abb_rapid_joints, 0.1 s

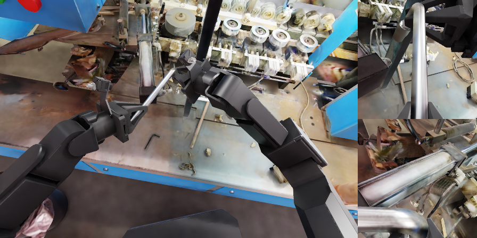R joints -59 20 45 -95 -41 0 57, 574 -7 341, 72 56 -41, 68 -68 27, 16. L joints 62 -50 -59 110 100 7 -32, 474 97 337, 47 -82 -31, -70 -57 43, 14. Camera 230 88 766, 42 -16 -89, -18 -98 9
T_ROB_R: MoveAbsJ [-58.7,20.5,45.2,-95.0,-40.5,0.1,57.3], vmax, fine, tool0;
T_ROB_R: g_MoveTo 16.3;
T_ROB_L: MoveAbsJ [62.1,-49.8,-59.1,109.8,100.2,7.4,-32.3], vmax, fine, tool0;
T_ROB_L: g_MoveTo 13.6;

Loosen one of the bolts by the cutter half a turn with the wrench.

T_ROB_R: MoveAbsJ [-58.9,20.6,45.4,-95.1,-40.7,0.0,57.4], vmax, fine, tool0;
T_ROB_R: g_MoveTo 0.0;
T_ROB_L: MoveAbsJ [62.1,-49.9,-59.1,109.6,100.3,6.3,-32.5], vmax, fine, tool0;
T_ROB_L: g_MoveTo 36.1;
